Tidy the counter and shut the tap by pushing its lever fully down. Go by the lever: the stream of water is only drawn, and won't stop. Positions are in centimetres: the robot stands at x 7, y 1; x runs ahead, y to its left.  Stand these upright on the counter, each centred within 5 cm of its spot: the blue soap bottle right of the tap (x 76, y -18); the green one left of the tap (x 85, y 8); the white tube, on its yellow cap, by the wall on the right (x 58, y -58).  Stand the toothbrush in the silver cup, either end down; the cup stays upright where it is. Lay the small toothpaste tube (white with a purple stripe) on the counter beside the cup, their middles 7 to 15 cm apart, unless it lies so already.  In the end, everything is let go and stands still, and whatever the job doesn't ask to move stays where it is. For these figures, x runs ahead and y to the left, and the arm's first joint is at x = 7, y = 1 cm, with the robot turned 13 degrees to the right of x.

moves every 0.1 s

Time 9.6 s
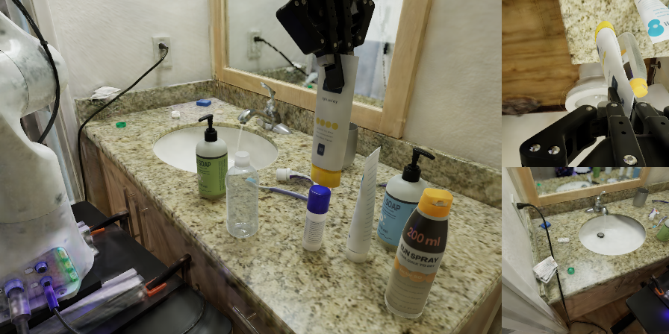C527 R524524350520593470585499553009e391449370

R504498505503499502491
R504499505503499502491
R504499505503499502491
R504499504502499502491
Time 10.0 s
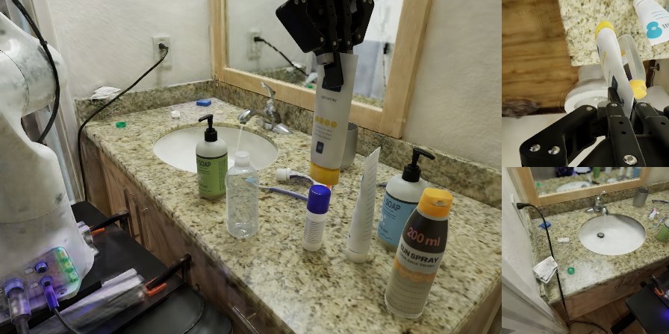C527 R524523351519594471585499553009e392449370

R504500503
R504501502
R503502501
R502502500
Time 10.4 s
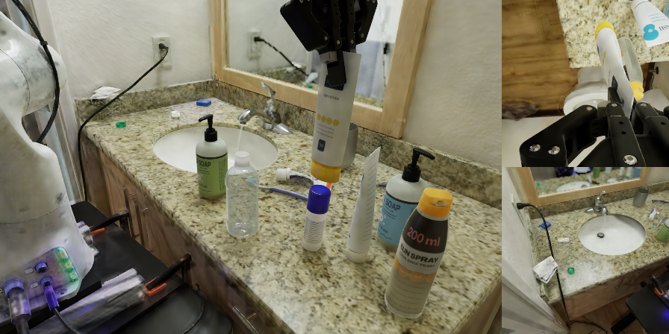C527 R525523351518594472584500554009e393448369

hold
hold
hold
R499498499
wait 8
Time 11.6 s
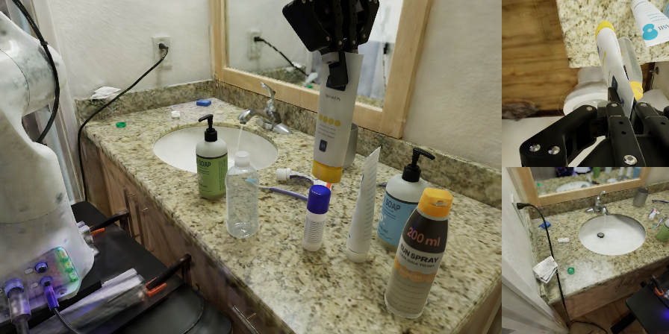C527 R525523351518594472584500554009e394448369

hold
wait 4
R501504511500497500491
R503507522500495500491
R506510535500491500491
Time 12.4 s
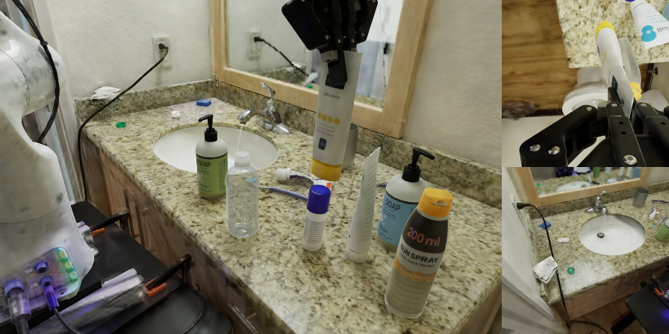C527 R525523353518594472583500555009e393448369

R509514546500489500491
R513516551501488500491
R517518551501487499491
R522519549502486499491
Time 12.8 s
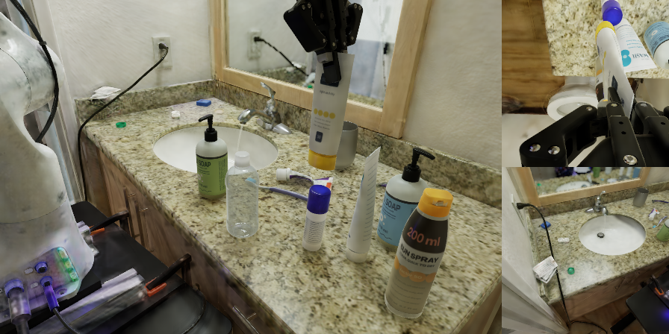C527 R527526366521594473577501564009e395448369

R526520548502486500491
R529521546502485500491
R533520545502485500491
R538519544502484500491
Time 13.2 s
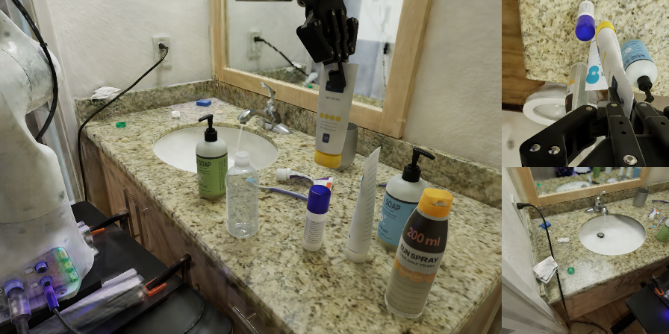C527 R532531378525594477567501574009e400447369

R541518543501484500491
R545518540501484500491
R548519538501484500491
R551519534501484500491
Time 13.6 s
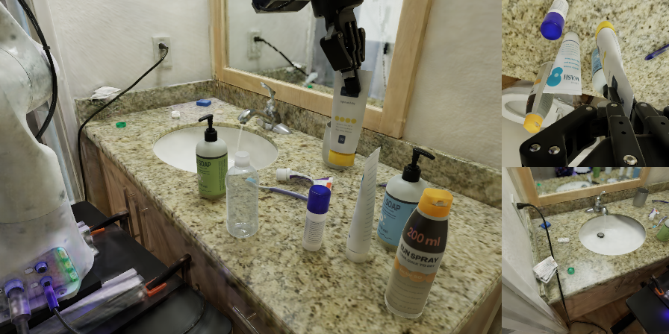C527 R542535388528594482555500583009e410447370

R553519532500484500491
R555519529500484500491
R556519527500484500491
R558519524500484499491
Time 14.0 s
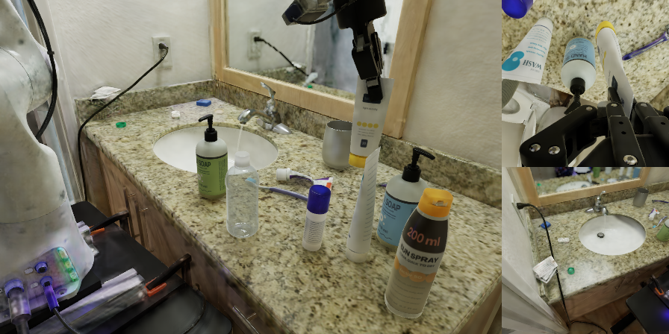C527 R553540394530595486542500591009e423448371

R559519522500484499491
R559519520500484499491
R560519518500484499491
R560519517500484499491
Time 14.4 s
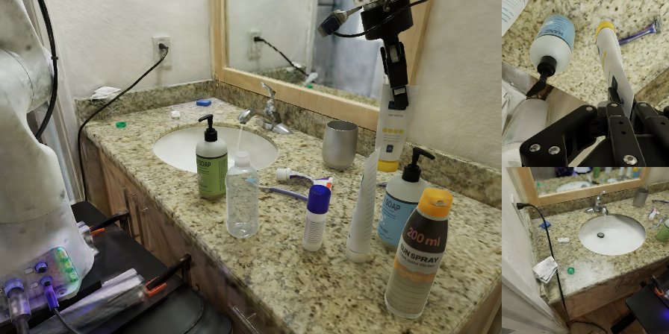C527 R567544398532594490528500596009e436452372

R561520517500485500491
R560520517501485500491
R561520518502485500491
R561521518502485499491
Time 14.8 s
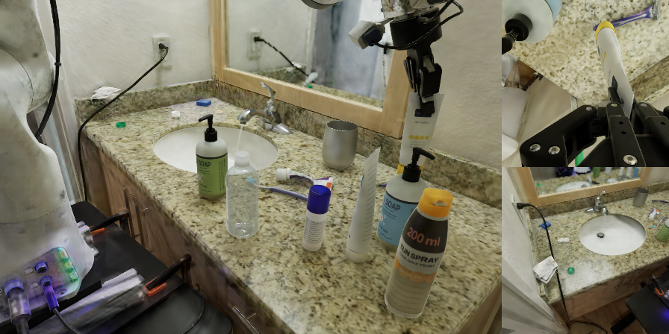C527 R580548401532595494514502599009e449458372

R561521518502485499491
R559524518502486499491
R555526519502487499491
R543523516503490500491
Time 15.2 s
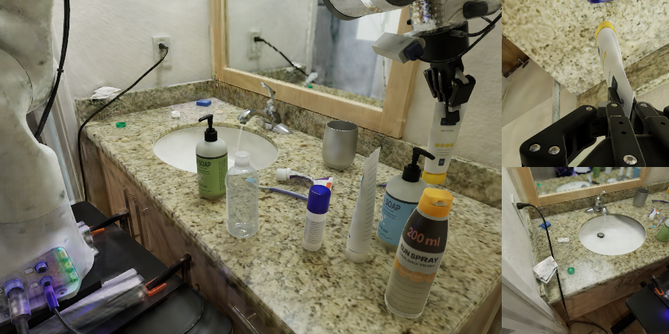C527 R594553403533594498501502600009e460465373

R531526514503493500491
R522527512503495500491
R515527510502497500491
R512521510502498499491
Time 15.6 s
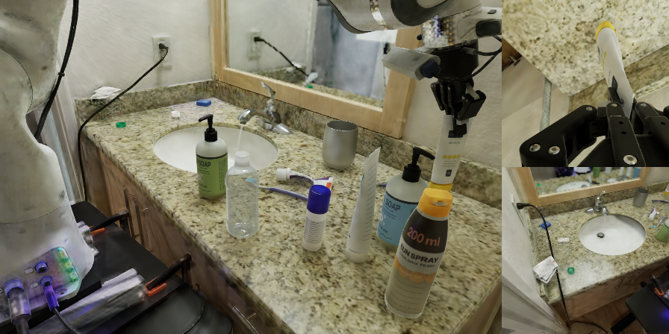C527 R598560404532595500497501600009e466470373

R510519510502498499491
R509517509
R508516509
R508516508
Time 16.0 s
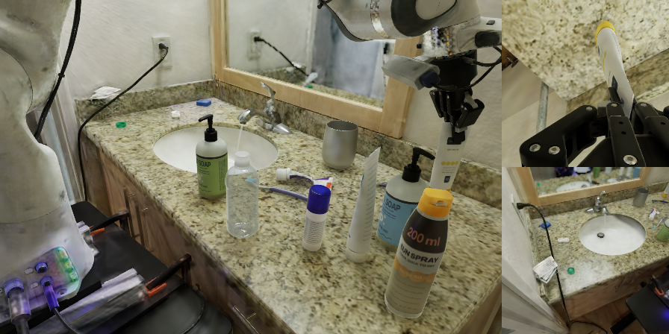C527 R599563404532595500496501600009e467472373

R508516508
R508516507
R507517507
R507514507
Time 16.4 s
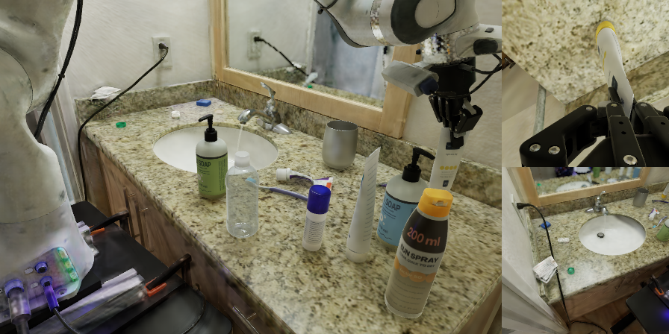C527 R599566405532595501496500600009e468473373

R507511506
R506508506
R506507506
R506506505501499498540
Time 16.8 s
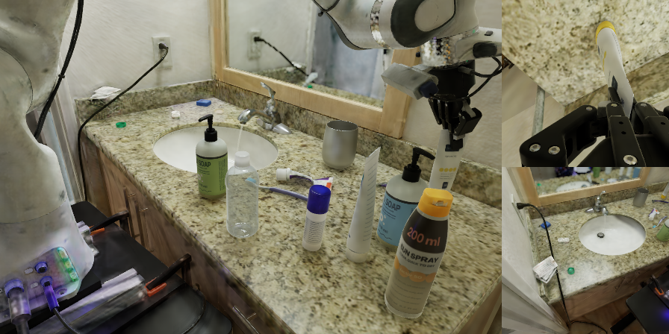C527 R599567405532595501496500600010e469473373

R506506505501499498540
R505507505501499499540
R503506504500499499530
R502504503500500500521
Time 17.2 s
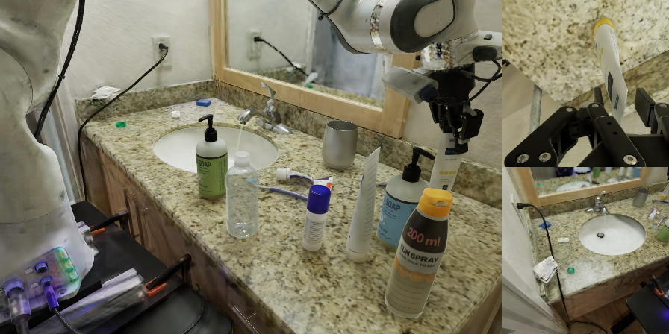C527 R600568406533594502495499600042e469474373

R502502502500500500513
hold
hold
hold
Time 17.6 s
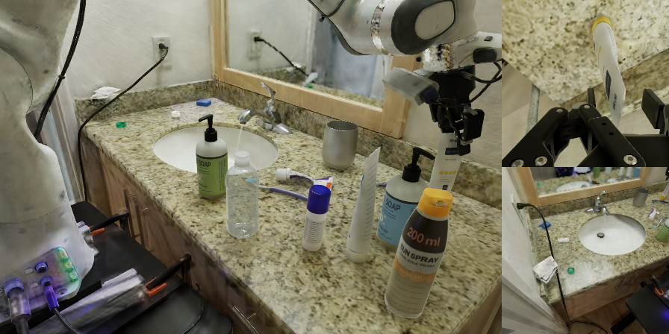C527 R601568406533594503495499600050e470475373

hold
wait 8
R496488500
R494477500
R491464499
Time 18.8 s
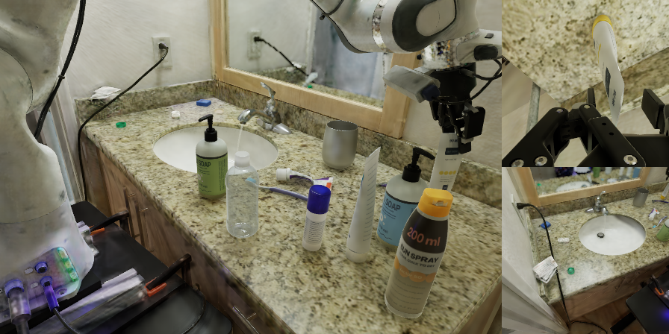C527 R601566406533594502495500600050e469474373

R487455499
R482458495499505499500
R478464493499510499500
R472477488499517498500
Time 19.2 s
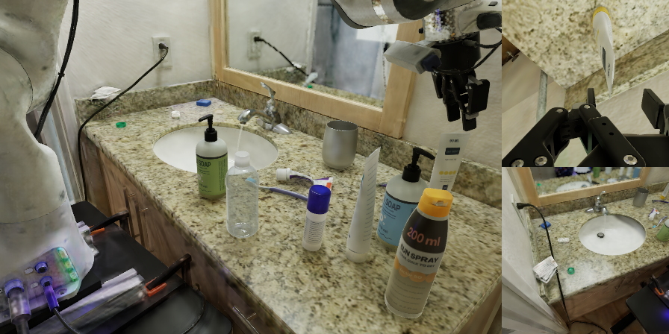C527 R600555406535594500500500600050e465470374

R467487483497522497500
R464493479496526496500
R462495478496527496500
R462494478497527495500
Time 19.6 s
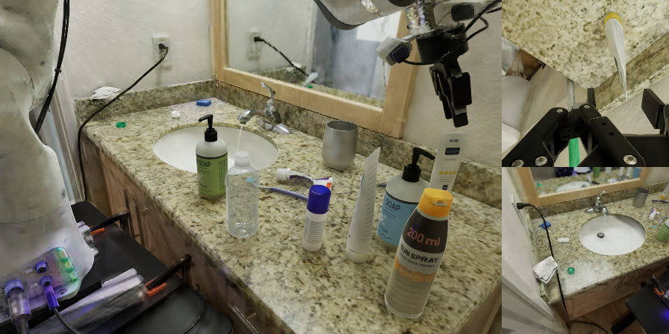C527 R594553402537592487524504597050e460465376

R461494478497528495500
R461494477497528495500
R461494477498528496500
R461494478498528495500
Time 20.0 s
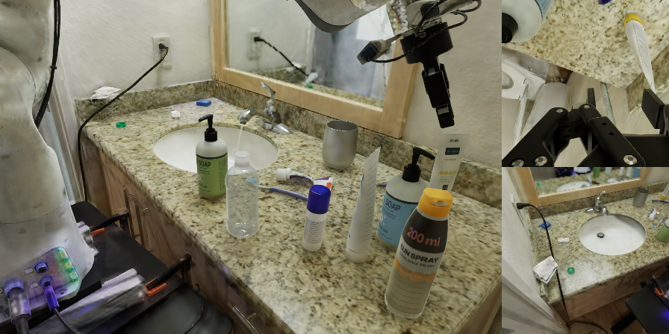C527 R587552397536590474550506586050e455462378

R462495478498528495500
R463495478497527495500
R463496479497527495500
R463496480498527495500
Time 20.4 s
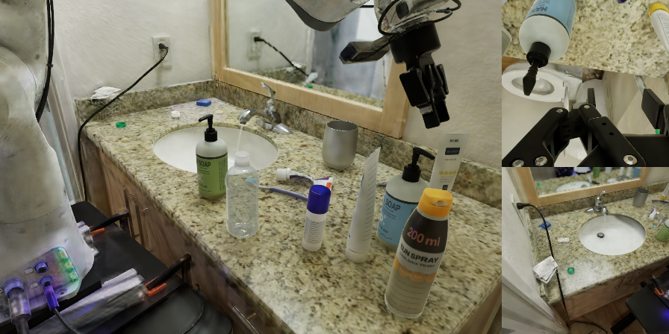C527 R580551391531587461572506569050e451460380

R464496480498527495500
R464496480498527495500
R466496481498525495500
R472497486498518496500
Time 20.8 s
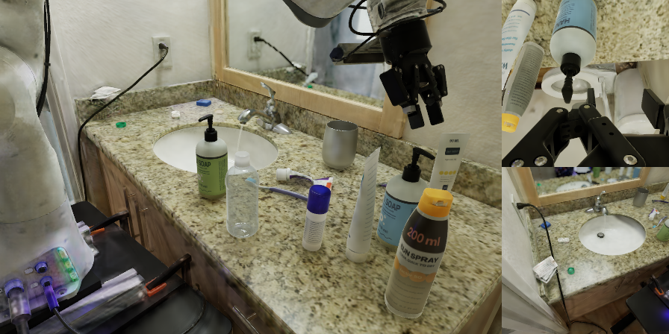C527 R573550386523584451588503547050e449459381

R475498488499515497500
R477499489499513498500
R478499489500513498500
R481499492500509498500
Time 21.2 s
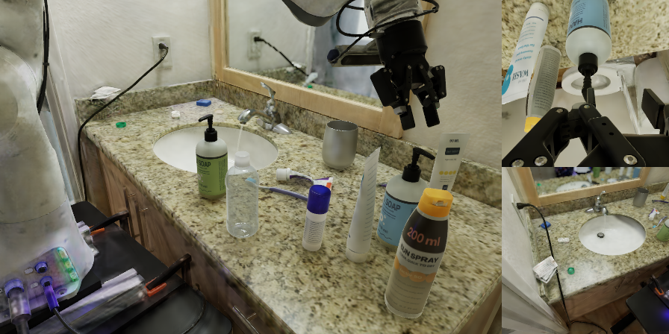C527 R569549384518582446594502535050e449459381

R483498493500508498500
R482498494500508499500
R482498494500508499500
R484499494500507499500
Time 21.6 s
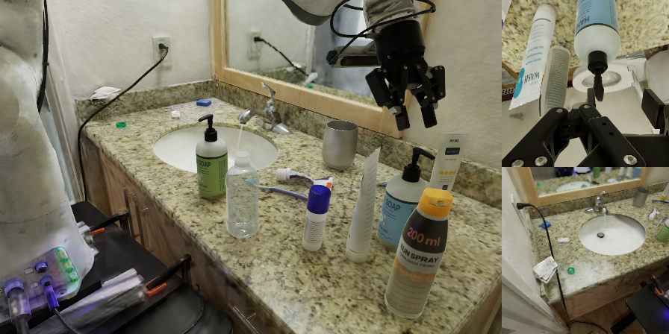C527 R567549382515581444596501527050e449459381

R485499495500507499500
R487499496501505499500
R489499498
R491499499
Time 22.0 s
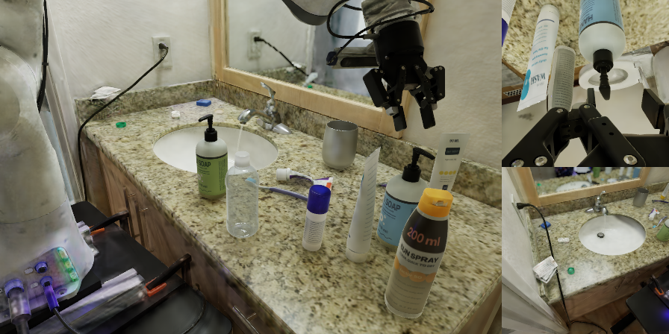C527 R566549381514581443597499522050e448459382

R491499499
R491499500
R491500500
R491501500
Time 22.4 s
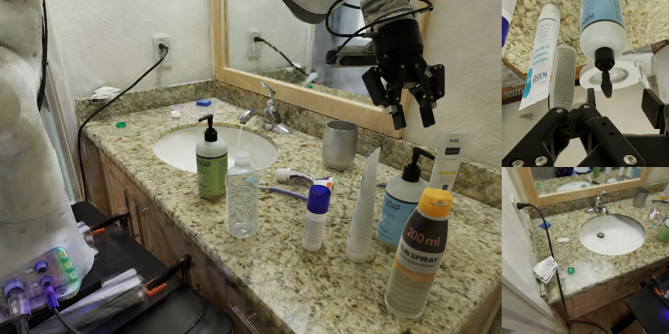C527 R565548381514581443598499522050e448458381

R493502501
R495502501
R498502502
R501502502
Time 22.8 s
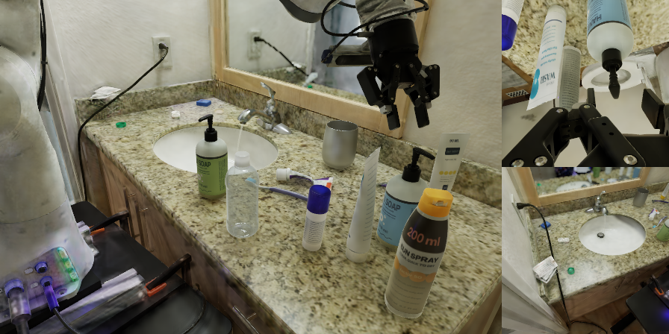C527 R563548381513581443598500521050e446457381

R502502501
R503501501
R503501501
R503501501
R503501501
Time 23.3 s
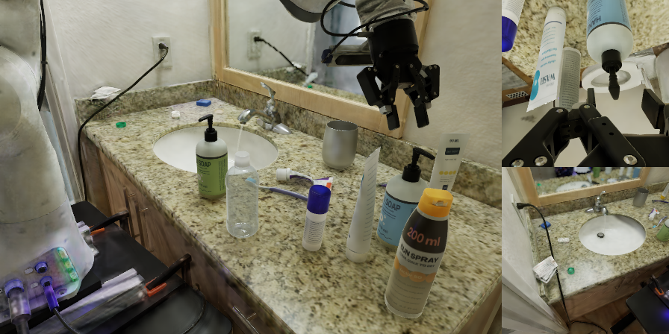C527 R563548381513582444598499521050e446457381

R502501500
R502501500
hold
hold
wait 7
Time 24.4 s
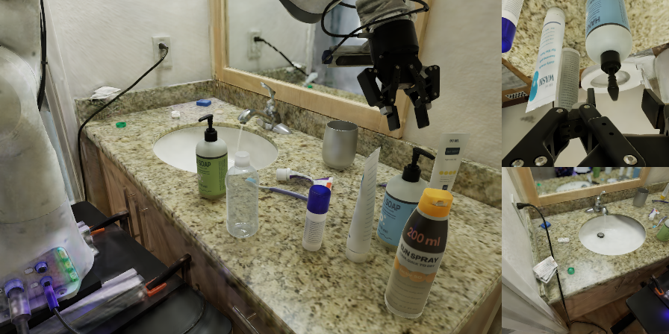C527 R563549381513582444598499522050e447458381

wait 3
R502507496
R504515492
R504526487
R504534484
R502536483
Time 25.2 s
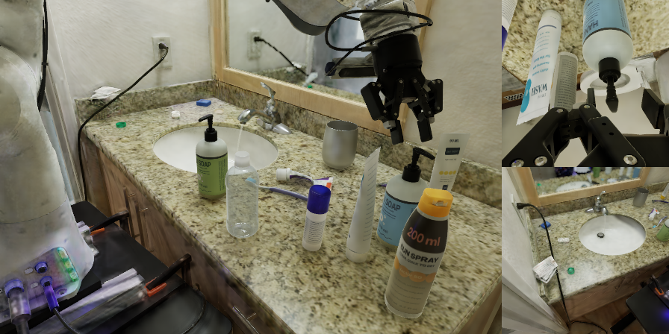C527 R565555378513582444598500522050e449459381

R501533483
R501527486
R500521488
R500516491
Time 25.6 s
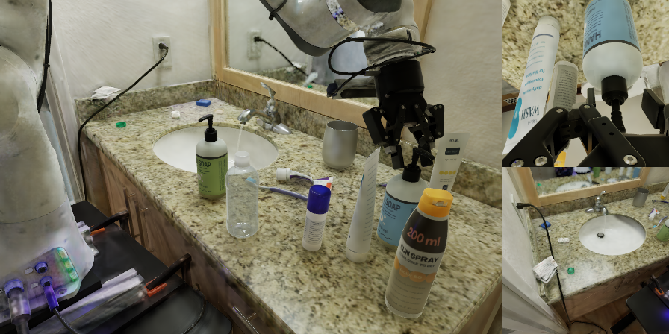C527 R566564375512583445598501522050e452461381

R500513492
R500508493
R499504494
R499501495
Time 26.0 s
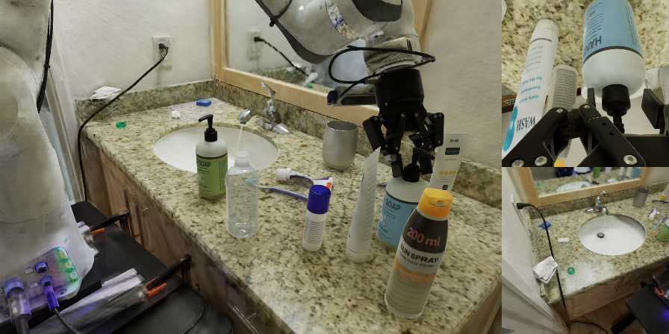C527 R566567374511583445598501522050e453462382

R499499496
R499499496498500498460
R499499496498500498460
R498500497498500499460
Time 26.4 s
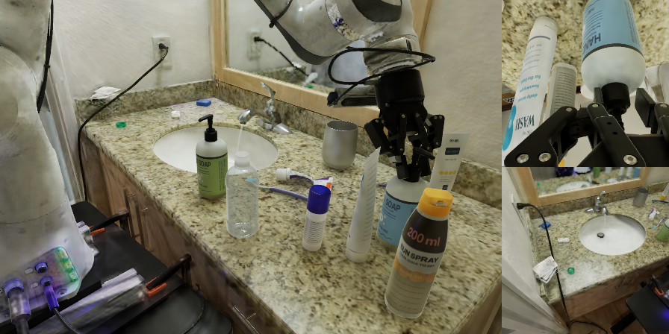C527 R566567373512582444598500522033e453462382

R498500498499500499463
R498499500500500500472
R498499500500500500474
R498499500500500500474
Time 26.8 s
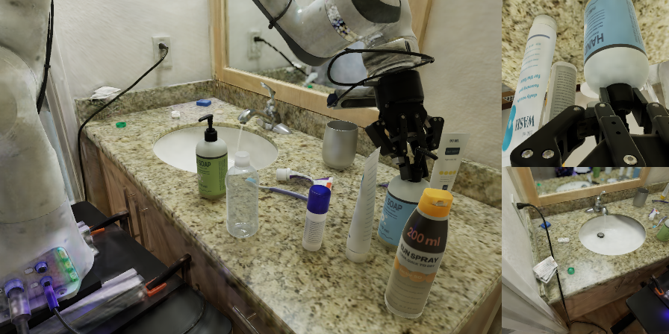C527 R566567373513581443598500522027e453462381

R498499500500500500474
R498499500
R498499500
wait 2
R499488500
R499477500
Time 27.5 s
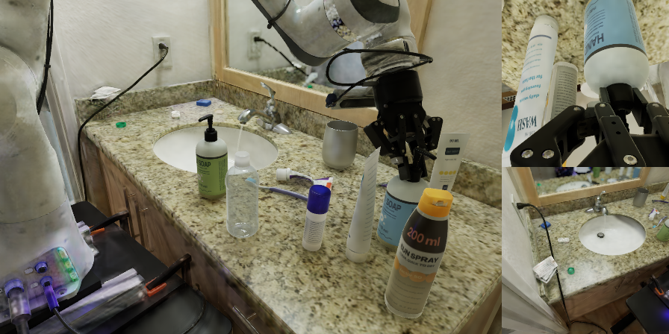C527 R566567373513581443598500522027e453461381

R500465500
R499455500
R499456500
R500461500
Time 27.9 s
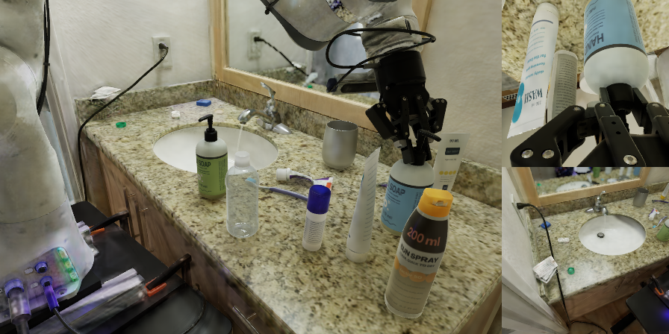C527 R565558373514581443598498522027e449459380

R501474501
R501484502
R502490502500500503490
R502493503500500503490
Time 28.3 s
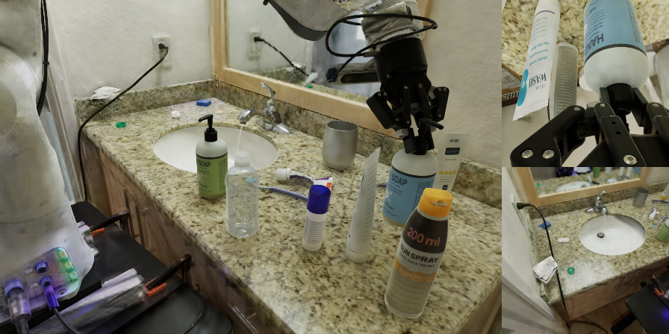C527 R565554372515581443598497522027e447458379

R502493503500500503490
R502493503500500503490
R503493503
R504495503
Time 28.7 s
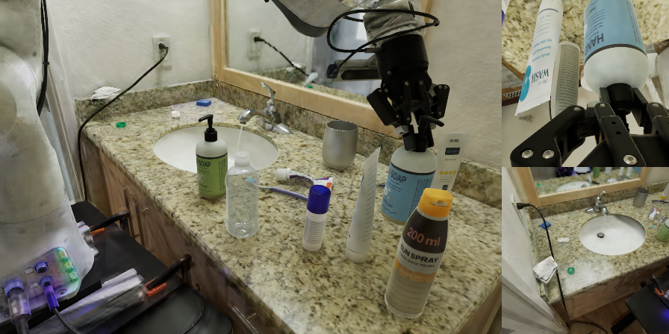C527 R565553372513581443598499522027e447458379

R504497502
R503501502
R502503501
R502504501
